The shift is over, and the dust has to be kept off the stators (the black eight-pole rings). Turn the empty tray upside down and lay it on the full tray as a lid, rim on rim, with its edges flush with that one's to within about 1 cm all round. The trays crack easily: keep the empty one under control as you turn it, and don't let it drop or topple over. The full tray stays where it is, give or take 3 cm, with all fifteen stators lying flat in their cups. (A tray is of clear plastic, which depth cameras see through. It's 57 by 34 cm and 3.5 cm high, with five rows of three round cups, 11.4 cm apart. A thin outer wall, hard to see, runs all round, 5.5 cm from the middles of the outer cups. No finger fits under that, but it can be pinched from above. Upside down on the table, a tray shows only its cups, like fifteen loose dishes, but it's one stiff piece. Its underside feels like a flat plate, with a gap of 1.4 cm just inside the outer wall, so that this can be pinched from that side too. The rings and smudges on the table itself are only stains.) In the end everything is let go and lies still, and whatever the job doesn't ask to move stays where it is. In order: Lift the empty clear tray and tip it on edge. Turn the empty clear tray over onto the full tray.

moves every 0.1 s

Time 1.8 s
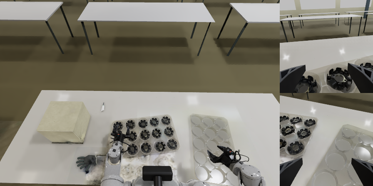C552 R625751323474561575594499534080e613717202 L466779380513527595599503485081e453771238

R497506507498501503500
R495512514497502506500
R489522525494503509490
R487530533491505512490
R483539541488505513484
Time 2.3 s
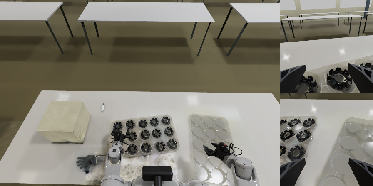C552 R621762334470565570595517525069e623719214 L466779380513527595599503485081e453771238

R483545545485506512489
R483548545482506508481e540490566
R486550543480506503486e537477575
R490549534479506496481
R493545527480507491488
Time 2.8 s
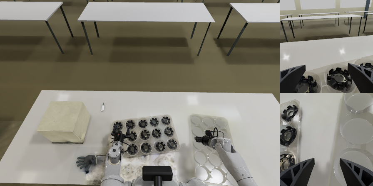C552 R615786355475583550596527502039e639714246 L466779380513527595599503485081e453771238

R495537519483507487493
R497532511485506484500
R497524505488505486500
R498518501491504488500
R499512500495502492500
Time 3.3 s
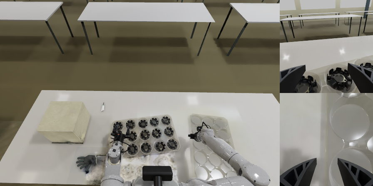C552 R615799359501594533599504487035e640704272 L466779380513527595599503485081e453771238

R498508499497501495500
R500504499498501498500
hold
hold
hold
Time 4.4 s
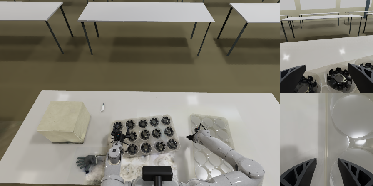C552 R615808359504595531599501486035e638703279 L466779380513527595599503485081e453771238

R501518499
R501512500
R501508500
R501503501500500499465
R501501500500500499465
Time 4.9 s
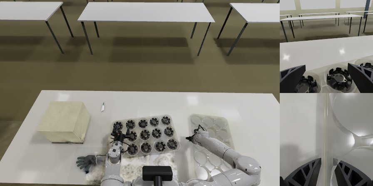C552 R615812359504595530599500486012e637704282 L466779380513527595599503485081e453771238

R500500501500500499480
hold
hold
hold
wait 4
R500490500500500501498 L503498499499502498500
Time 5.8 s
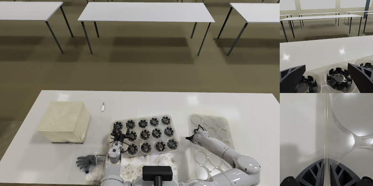C552 R615812359505595530599499486003e637704281 L466779380514527595599502485081e452771238

R499481500 L505496498497504496500
R496464504502501504498 L508491497495507493495
R491453505503500507498 L511487497494509490495
R486442509504500511498 L514484496493511488492
R482436509504500513498 L516482496492513487494
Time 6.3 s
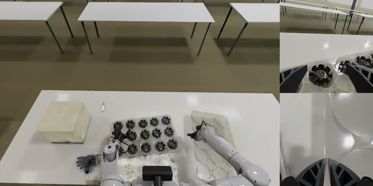C552 R610792359493595530598511486003e640703271 L473776377535535587593482470073e449771242

R479433512504500515498 L516480496492513486492
R477435511504500517498 L516480496491513486495
R476436512505500518498 L518481496491513487492
R476436512505501519498 L518479497491512487494e481497528
R475437512505500520498 L520479497490513487491e456484525
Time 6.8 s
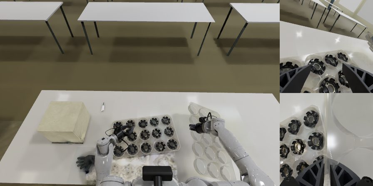C552 R596760363463586535589544488003e641703266 L484766373564535568574451455062e441770255

R474438511505500521498 L521481496490513488494
R474441510504500522498 L521483494489513490490
R475444510504500522498 L524482494488513489493e458472529
R476450510504500522498 L525480494488513489490e464471531
R477454509504499522498 L526479495488513490493
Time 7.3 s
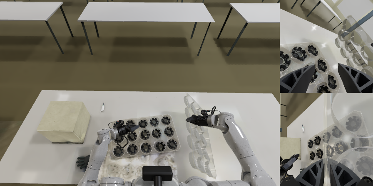C552 R584735367434565539567574491003e641702266 L496757370584530545550427453049e422760266

R478460508504499522498 L529476495488512489488
R479465507504500522498 L532473495487512488491e489480535
R481472506503500522498 L537471494486512489486e492480537
R482475505503500523498 L538469496487511490490
R484484505502500522498 L545464495487509489485
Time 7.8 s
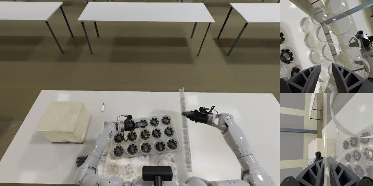C552 R572717371414529541531595497003e641702267 L514743366597518519523408467029e418752284

R485490504502499521498 L550461494486508489489e507484537
R488496502501499517498 L553461493487506491488e509484536
R492499502501500514498 L552462495488503493493
R494499501501500510498 L553461492489501493500
R495501500500500506498 L553461492490499494500
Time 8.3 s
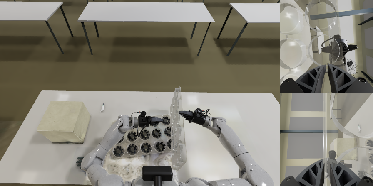C552 R567714372409502541502600500003e640703270 L540725364599504511505400491014e425747300

R498500500 L545467492494498496500
L537472492496498497500
L524482495497498498500
R499498500 L516488495
R499498500 L508495498
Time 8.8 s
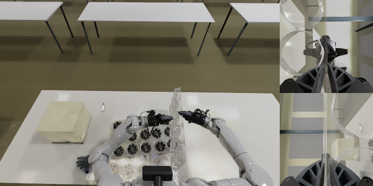C552 R567714372409500542500600500003e640703270 L556714362599501515501400500014e435748307

L503497498e506504500
Le504504498
hold
hold
hold
L506501500
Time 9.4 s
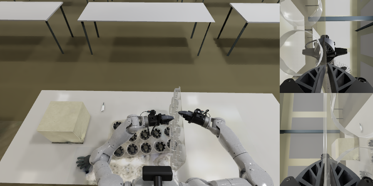C552 R566714372409500541500600500003e640703270 L557713362599501515501400500014e437749308

L511502501
L516503501
L519501500
L519500499
L517498499
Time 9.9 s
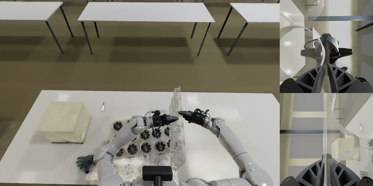C552 R566714372409500541500600500003e640703270 L565714362599501514501400500014e442750310

L514498499
L511499499e511504501
L506500500499500499495e508504500
L503502501499500499495
L501502502499499500489
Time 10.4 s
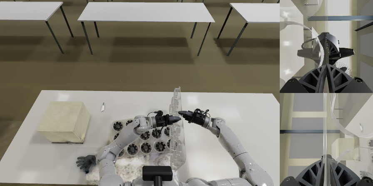C552 R566714372409500541500600500003e640703270 L569714361599500514500400500008e446751311

L501501501499500500492
L500501500
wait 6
R500499500500500500524
R500499500500500500524
R501501500500500499516
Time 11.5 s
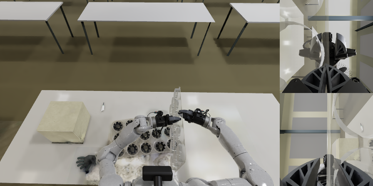C552 R566713372409499541499600500025e640703270 L569715361599500514500400501003e446751310

R501502500
hold
hold
hold
R509501498500502500500
R517500496500504500500
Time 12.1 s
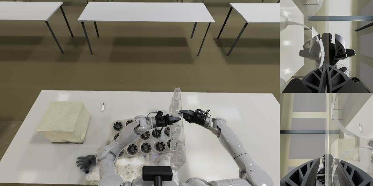C552 R569714372410500543500600500026e640704267 L569715361599500514500400501003e446751311

R531500491500509500500
R540498488500511501500
R550498484501514501528 L499499500501499503498
R554498481501516501528 L499499500501500507498
R548497482501515502518 L497499499502501512498
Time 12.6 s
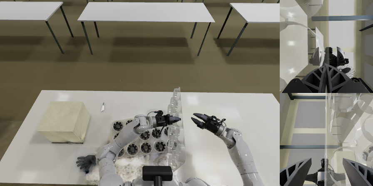C552 R591714365422501562501600500053e640714248 L569715361599508514508400501003e446748313

R538497485501512501505 L495501501503500515498
R524498489500508500500 L492505501504500519498
R515500493500505501500 L490509499503501521498
R506500496e499494493 L487514500504501522498e503478515
R502501499e501491497 L486519502504501522498e506482512
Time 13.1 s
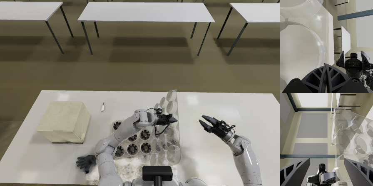C552 R601713361429499570499600501056e638717238 L563722361589543515544410496003e445737320

R499502500 L486523500504503521498
L484528498504504521498
L481534497504505521498
L478538497504506521498
L476541496504508521498
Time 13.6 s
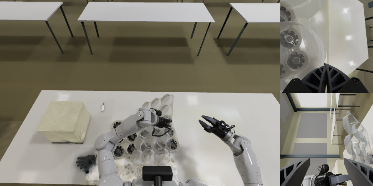C552 R601714361429500570500600500056e638716238 L555737359570570512571431486003e446729324

L474542495505509520498
Re501492500 L473542493506511518498e486484501
Re501491500 L472543490506513517498e483482500
L469541489506514516498
L470539488507516515498
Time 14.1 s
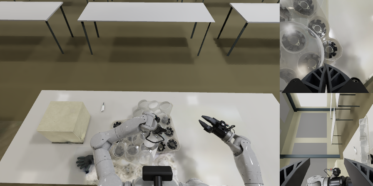C552 R600714361429500570500600500056e638714238 L542759354547588507583459462003e440724324

L471537486507517513498
L472536483506518511498e482490495
L473532483505518509498e480487494
L473527486506517509498
L479521487505515506498
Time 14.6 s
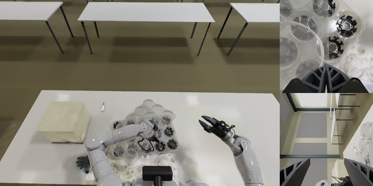C552 R601714361429500570500600500056e638714238 L528776346530595506570482430003e432721321

Re501492500 L484519486504513504498
Re501492500 L485517487503512503498e485479497
L485517486503513503498e486461500
L479514491506514505498
L479514489506516504498
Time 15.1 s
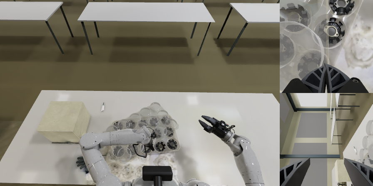C552 R600714361429500570500600500056e638712238 L522784340527596506553490416003e427712319

L481516486505517503498e490473496
L480516486505517503498
L482515486504516503498
L484515484503515502498e492491494
Re501492501 L487514486502513501498e495487497
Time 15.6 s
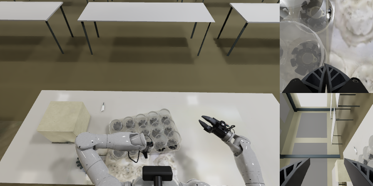C552 R601714361429499570499600500056e638712238 L513793331526597505522499402003e422704316

Re501492500 L489512490502511501498
L493510495501506501498
L496509497500503501498
L498506499e505489503
L499503499e504488503
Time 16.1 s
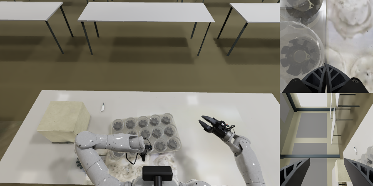C552 R600714361429500570500600500056e638710238 L511797328525597503513500401003e422701317

L498499503
hold
hold
hold
hold
L499505501
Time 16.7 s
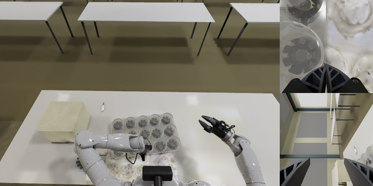C552 R600714361429500570500600500056e638710238 L511797329525597504513501401003e423700317

L497508503
L497511501
L498512500e508489505
L499512499e511486507
L497508503
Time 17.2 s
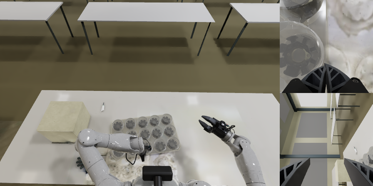C552 R600714361429500570500600500056e638710238 L510802329525597503513500401003e426697319

L499505502
L499505501
L499504500e505493502
L499502500e505492502
L498501500
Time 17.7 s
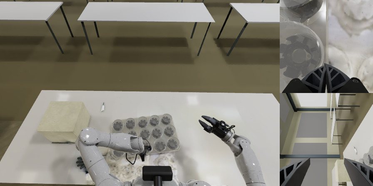C552 R600714361429500570500600500056e638710238 L510803329525597504513500401003e427696320

L498502500
L498502500
L498502500
L498502500
L498501500
L498501500
L498501500
L498502500
L499501500
hold
L499501500500499500514
L499501500500499500508
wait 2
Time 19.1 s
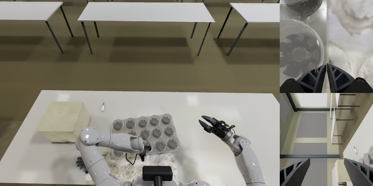C552 R600714361429500570500600500056e638710238 L510804329525597504513501401012e427695320

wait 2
L501494499
L500489499
L500480500
L499473500e498475493
L497466501e496469490
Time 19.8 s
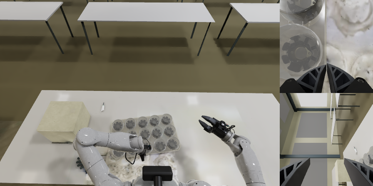C552 R600714361429500570500600500056e638710238 L509795328525597503514499401012e425690317

L494463503
L494469503501501500525
L495474502501500499525
L496483502501500500514e499478490
L497489501e505477493
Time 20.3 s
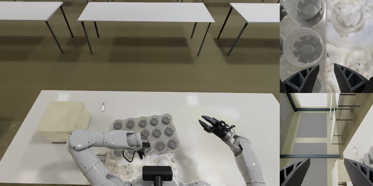C552 R600714361429500570500600500056e638710238 L507783328525597503514499401035e422680311

L497494501
L499497500
hold
hold
hold
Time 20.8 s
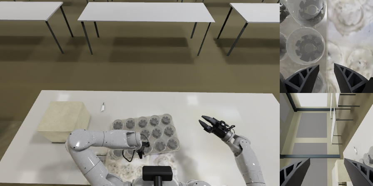C552 R600714361429500570500600500056e638710238 L506782329525597504514500401035e423677311

hold
hold
hold
hold
hold
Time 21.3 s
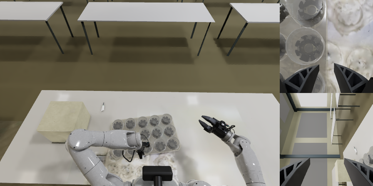C552 R600714361429500570500600500056e638710238 L506782329525597503513500401035e423677311

hold
hold
hold
hold
hold
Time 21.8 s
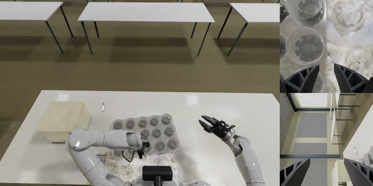C552 R600714361429500570500600500056e638710238 L506782329525597503513500401035e423677311

done
